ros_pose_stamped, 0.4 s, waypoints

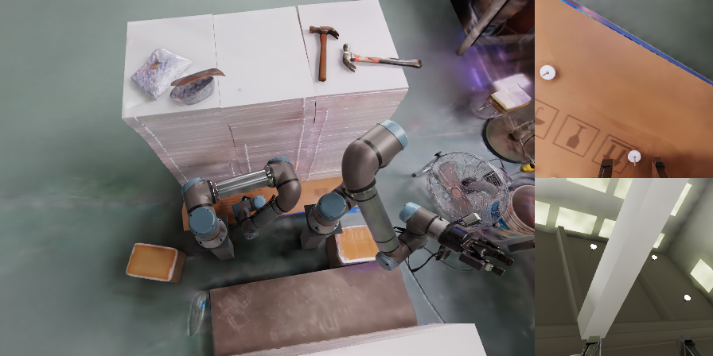R -333 -644 1205, -72 -50 47, 35 -86 -38, 62. L 263 69 174, 27 16 -95, -50 87 0, 33. Camera -340 44 2097, 38 -5 -92, -12 -99 0
right_pose: {position: {x: -0.3325, y: -0.6441, z: 1.2053}, orientation: {x: 0.444, y: 0.259, z: -0.855, w: 0.068}}
right_gripper: {position: 0.0624}
left_pose: {position: {x: 0.2626, y: 0.0694, z: 0.1740}, orientation: {x: -0.255, y: 0.954, z: 0.041, w: 0.150}}
left_gripper: {position: 0.0325}

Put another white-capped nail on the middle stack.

right_pose: {position: {x: -0.3325, y: -0.6441, z: 1.2053}, orientation: {x: 0.445, y: 0.260, z: -0.854, w: 0.068}}
right_gripper: {position: 0.0622}
left_pose: {position: {x: 0.2671, y: 0.0728, z: 0.1480}, orientation: {x: -0.255, y: 0.954, z: 0.041, w: 0.150}}
left_gripper: {position: 0.0319}
